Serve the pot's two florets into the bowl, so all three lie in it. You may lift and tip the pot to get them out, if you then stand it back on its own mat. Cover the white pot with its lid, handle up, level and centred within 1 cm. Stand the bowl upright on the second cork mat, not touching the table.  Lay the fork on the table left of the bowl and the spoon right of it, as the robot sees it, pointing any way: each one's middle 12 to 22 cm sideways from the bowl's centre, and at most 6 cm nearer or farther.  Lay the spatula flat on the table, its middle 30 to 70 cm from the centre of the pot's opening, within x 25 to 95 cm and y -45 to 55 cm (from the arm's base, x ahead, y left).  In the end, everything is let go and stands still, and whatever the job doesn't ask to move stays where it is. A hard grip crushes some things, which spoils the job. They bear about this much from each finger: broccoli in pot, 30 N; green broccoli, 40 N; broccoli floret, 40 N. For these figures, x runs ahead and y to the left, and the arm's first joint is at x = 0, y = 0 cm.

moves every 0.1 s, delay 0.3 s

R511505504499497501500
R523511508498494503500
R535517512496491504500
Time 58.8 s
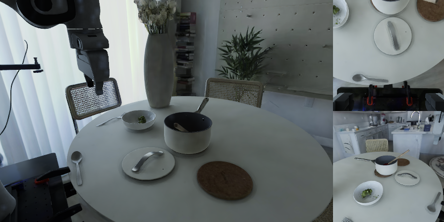C523 R447540393500600501555501417078e351453330

R544523515495489506500
R549526516494487507500
R540522512495490506500
R541522513494489506489
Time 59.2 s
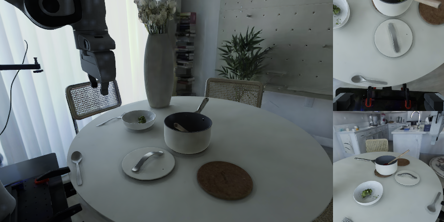C523 R452542395499600500560501420077e357451334

R542521514493487506489
R545522515493485506492
R537518512494488505508
R538520512493488506491
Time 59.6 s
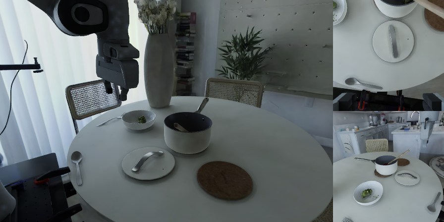C523 R463547398493600495567501426058e373447344

R539520513492486506491
R543521514491485507493
R534517511492488506507
R536519511491488506500
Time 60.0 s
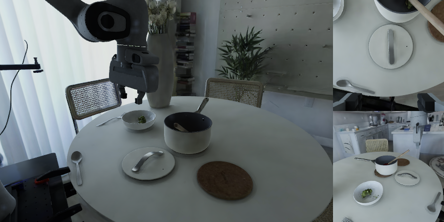C523 R474552402491599490575500434047e386448352

R538520511491486506500
R540519512491486506500
R543521513490485506500
R546522514489485506500
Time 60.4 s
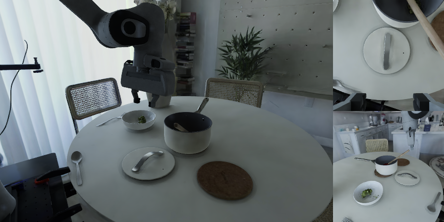C523 R483557405488598483583500444052e398451360

R539520512491487505500
R540520513491488504500
R538519512491488504500
R532515509492490504500
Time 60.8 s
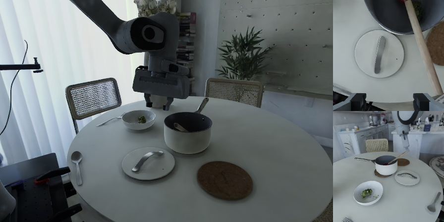C523 R494562409488596475589500455052e408456367

R529514508493491503500
R526512507493492503500
R524511506493493503500
R521509505494494503500
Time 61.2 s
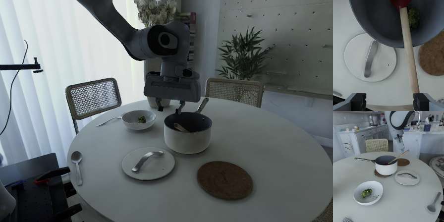C523 R503567412488594469593500463052e417462373

R518508504495495502500
R515507503495495502500
R513506502495495502500
R512506501495496502500
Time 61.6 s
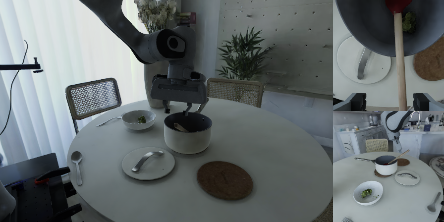C523 R509569414488593466594500467052e422467377

R512506501495496502500
R511506501496496501500
R509504500496497501500
R506503499496497501500
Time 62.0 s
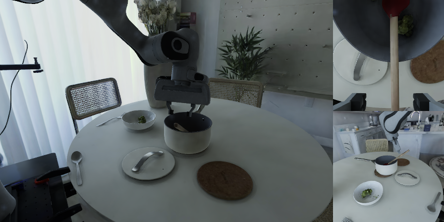C523 R512571415489593464595500470052e424470378

R504502498496498501500
R503501498496498502500
R502501497497498502500
R502501498497498501500
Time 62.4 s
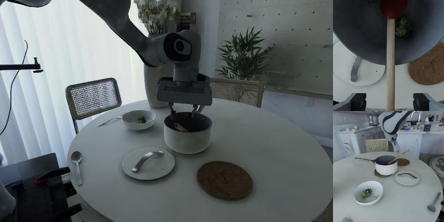C523 R513571416489593464596500471052e425471379

R502502498497498501500
R502502499
hold
hold
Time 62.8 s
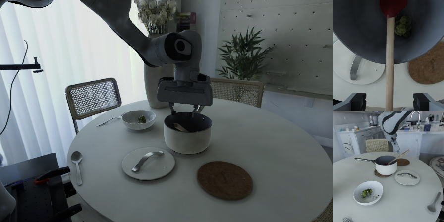C523 R514571415489592462596500472052e426472380

hold
hold
hold
hold
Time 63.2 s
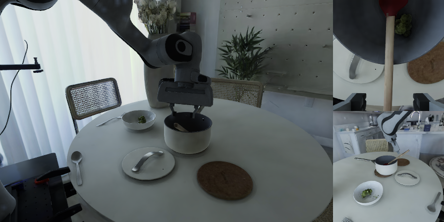C523 R514572415489591460596500473052e426473380

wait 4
R497507496501501500500
R495514493501502500500
R494521490
R494524489501503499500
R496524491502504499500
R497521492502504498500
R498517495502504498500
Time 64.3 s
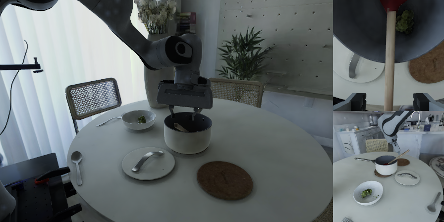C523 R513575413487590459596501472052e427473380

R498515496502504498500
R498514497502504498500
R498514497503504497500
R498514496503504497500
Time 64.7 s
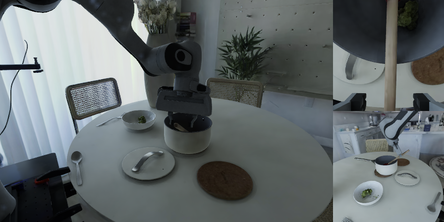C523 R512580411486590459596502471052e427474381

R498512497503504498500
R498509498502503498500
R499507499502503498500
R499506500503503498500
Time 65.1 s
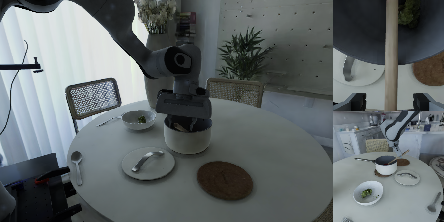C523 R512582410486590459595501470052e428474381

R499506500503503498500
R499506500503503498500
R499505500502503498500
R498503501
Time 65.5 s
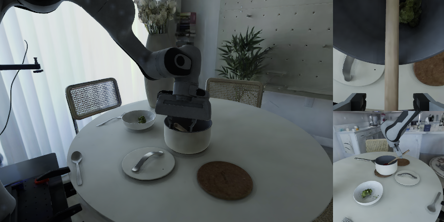C523 R512582409486590459595501470052e428474380

R498500502
R498499502
R498498502
R498498501
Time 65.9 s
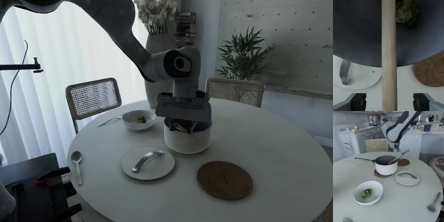C523 R512584409487591461595499468052e428474380

R499498501
R499498500
R499498500
R499498500
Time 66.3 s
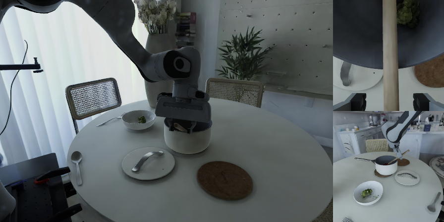C523 R511584410487591461595500467052e428474380

hold
R499500499500500501494
R499500499500500501494
R500500499500500501489
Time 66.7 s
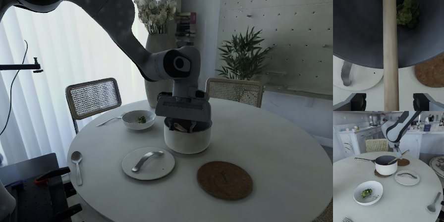C523 R511584410487591462595500467052e428474380

R500500499500499500489
R500500500500499500489
R500500500500499500489
R500500500500499500489
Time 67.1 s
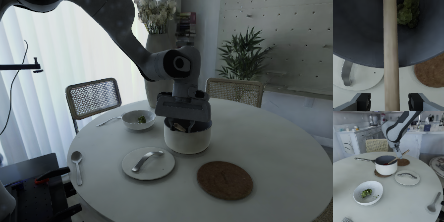C523 R511584409487591462594500467033e428474380

R500499500500499500489
R500500500500499500492
R501500500500499500495
R501500500500499500495
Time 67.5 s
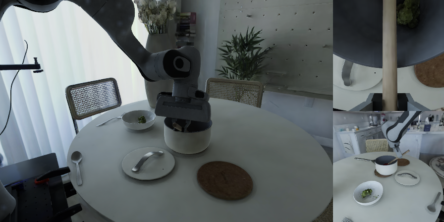C523 R511584410487591462594500467014e428474380

R501500500500499500495
R501500500500500500504
hold
hold
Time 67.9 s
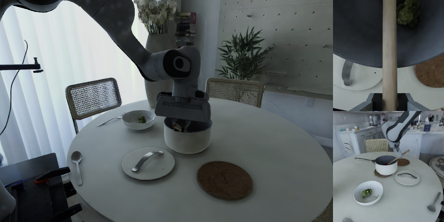C523 R511584410487591462595500467014e428474380

R499488496
R498476492
R497462489
R495451488
R495445489
R494444491
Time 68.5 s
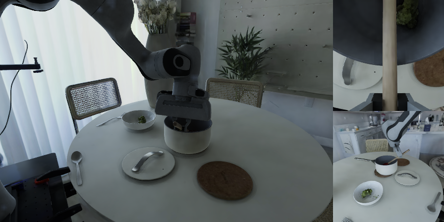C523 R511580409487592462595500468014e426472378

R494445493
R495447494
R494448496
R492448499
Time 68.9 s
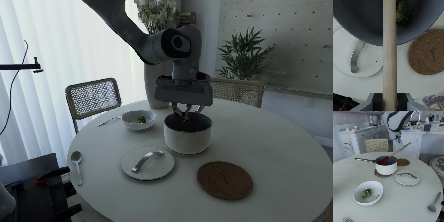C523 R511564407488592463595500468014e421466375

R481454503
R469459506
R458477509500498501500
R450493509501497500500
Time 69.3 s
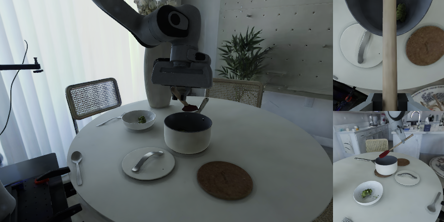C523 R509549406488592463595500467014e415461371

R450504506502497499500
R451514505505496498500
R453519505508495497500
R456520504510495497500
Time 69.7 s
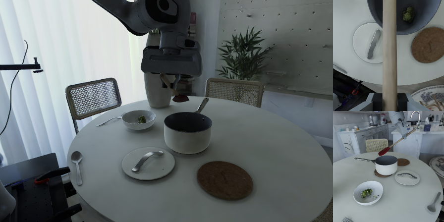C523 R498544409488592463596501472014e407456368

R455522504511493497500
R455523504512491497500
R456523505513490497500
R457525505514489498500
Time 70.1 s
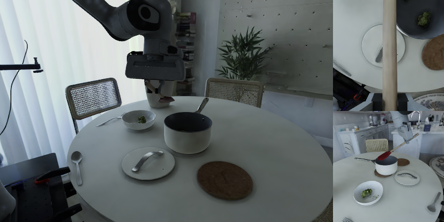C523 R486550411493595469598501479014e399452364

R457527505514489499500
R459526504514489499500
R460528505514488499500
R461529505514488500500
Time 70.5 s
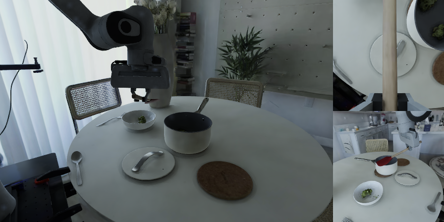C523 R474558413498598481600500490014e392449359

R463529506514488500500
R464530506514489501500
R465532507514489501500
R465533507513489501500
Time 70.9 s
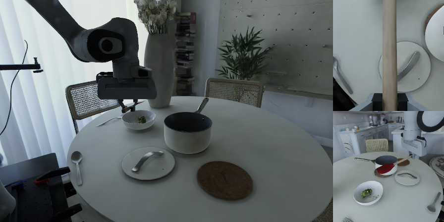C523 R463568415500600494600501503014e389448357

R476523505509492500500
R477526506508492501500
R478529508509492501500
R476534510510492502500
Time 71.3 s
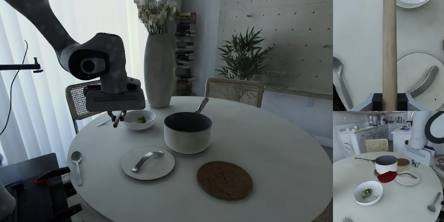C523 R453577416499600507599500514014e388448358

R475541509507493501500
R475544509503495501500
R481539509
R485541509
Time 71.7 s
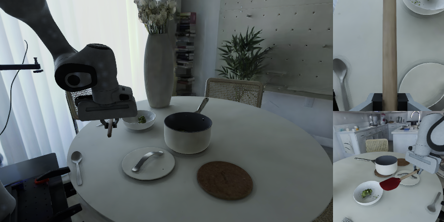C523 R446585417496599517598500522014e390449362

R489544509
R495546509
R500547510
R505538510
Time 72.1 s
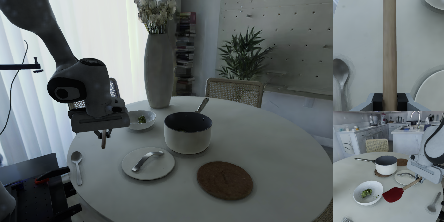C523 R439595417496598517597500524014e395453370

R508535510
R508530510
R507526510
R506524510
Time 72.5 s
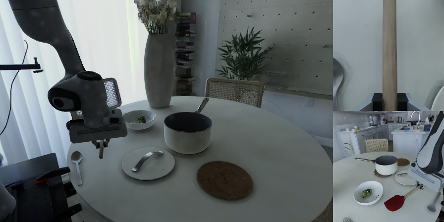C523 R437605417496599516597500525014e403458378

R505522510
R504519510
R504518510
R504517510
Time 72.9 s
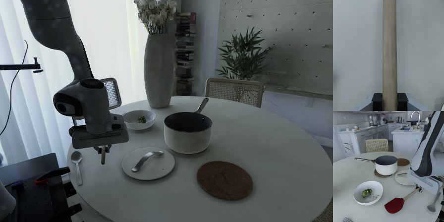C523 R438610417496599516597500526014e410462381

R504515509
R504514509
R504514509
R503512509502502501531
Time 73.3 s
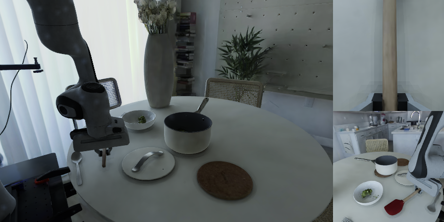C523 R438613418496599516597500526014e414465382

R503510509502502501531
R503509508502502501523e511510506
R504508508e507509507
R503507508
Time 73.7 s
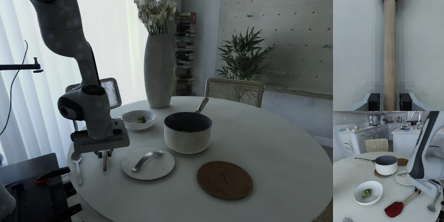C523 R438615418496599517597500526042e417466382

R502507509
R501507508
R500506505
R500504503
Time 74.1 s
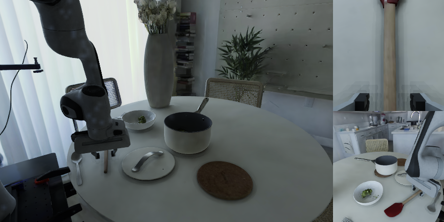C523 R439615418496598518597499525045e419468382

hold
hold
R501498499
R500498499
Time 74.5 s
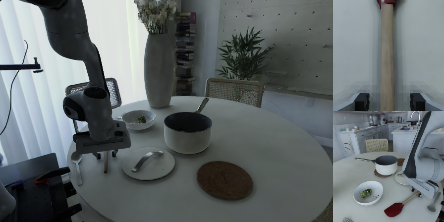C523 R439617420495598518597500524045e420469383

R500498499
R499498499
R499498499
R499498500
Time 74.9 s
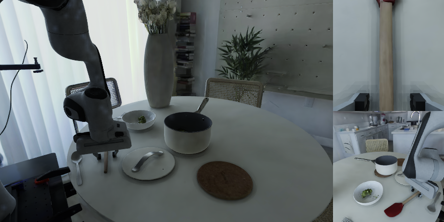C523 R439617420496598518597500524045e420469384

R500498500
R500498500
R500498500
R501486501
R503475503
R512466509499503499500
R517460514498507497500
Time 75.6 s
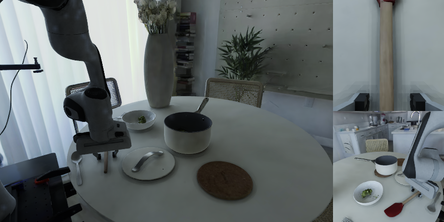C523 R439617420495598518597500524045e418468384

R521461519498511496500
R523466521498514496500
R517477515498512497500
R521483516497513497506
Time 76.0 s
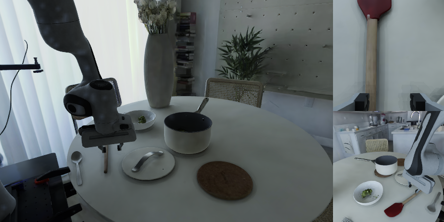C523 R446608425499598518598497520045e409463384

R526485519497514497506
R528487521497514497505
R531486525497515496508
R533486526496517495508
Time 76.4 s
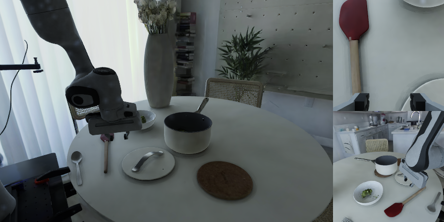C523 R453601430505598517599494508048e401460384

R533488526496517495506
R535490527495517495505
R537491528494517495505
R535495525494516495505
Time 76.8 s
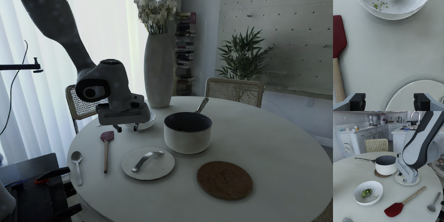C523 R462594436511598515599490493054e397460386

R537494526493516494500
R539494526493517494500
R532497521493513494500e497519527
R535497522493513494500
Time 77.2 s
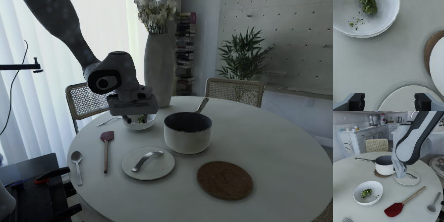C523 R471589444516598510597487478055e394462391

R537496522492514494500
R542495522492516494500
R543496522492515494500
R535500518493511495500
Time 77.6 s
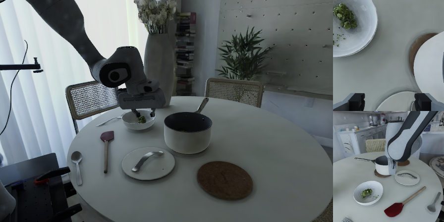C523 R479585450519598505593483466055e393465396

R532505513493509495500
R529507509493508495500
R528508506493508495500
R526508505494507496500
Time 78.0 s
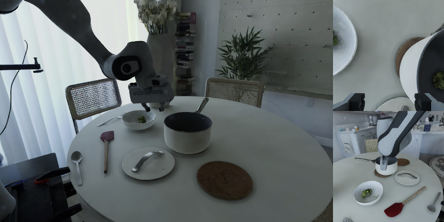C523 R488581455521598499588480456055e394470401

R523509503494506496500
R521509501495505497500
R520510499495505497500
R519510499495504497500
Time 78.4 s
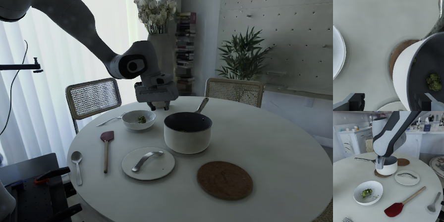C523 R494582457523597496585478452055e395474405

R518510498495504497500
R516509499496504497500
R513509499496503497500
R510508499496503498500
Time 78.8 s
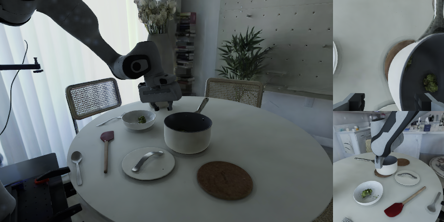C523 R497582456523597494583477450055e396476407

R508508499496502498500
R508507499497502498500
R508507499497502498500
R507506499497502498500
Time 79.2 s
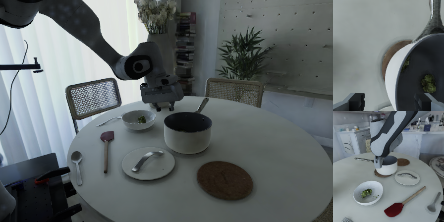C523 R498583456524597493583476449055e397477408

R505505499497501498500
R503503500
hold
hold
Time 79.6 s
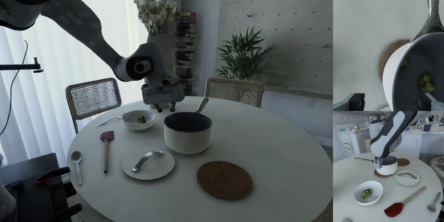C523 R500584456525596490581473448055e398479409

R499498500
R499498500
R499498499
R499498499
